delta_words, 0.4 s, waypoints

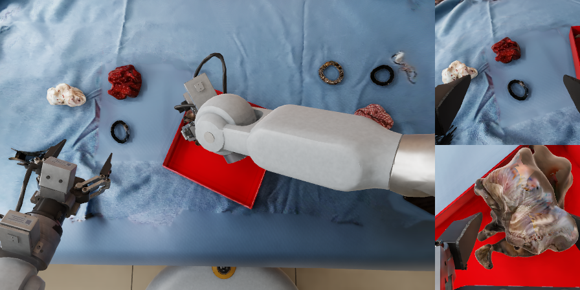R -50 810 213, -17 95 26, 87 1 50, 79. L -269 661 122, 15 56 81, 95 16 -28, 93. Camera 856, -2 98 19, 100 2 0

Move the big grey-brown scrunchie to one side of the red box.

R right 5 down 10 away 4 cw 1 tipright 1 open 17 L left 43 down 18 away 2 tipnear 12 cw 7 tipleft 10 close 11
